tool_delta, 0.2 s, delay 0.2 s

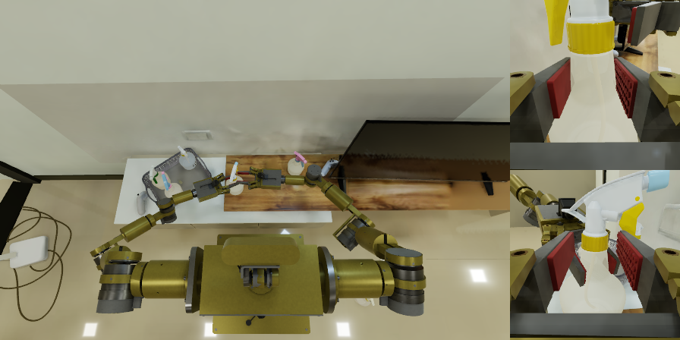R -96 1189 467, -100 4 7, 7 1 100, 41. L -124 1224 468, 89 21 40, 41 -1 -91, 35. Camera 1410, -2 92 39, 100 2 0

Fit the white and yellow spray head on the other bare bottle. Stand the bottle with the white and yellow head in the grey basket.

R500501489500500500503 L503500501500501501465
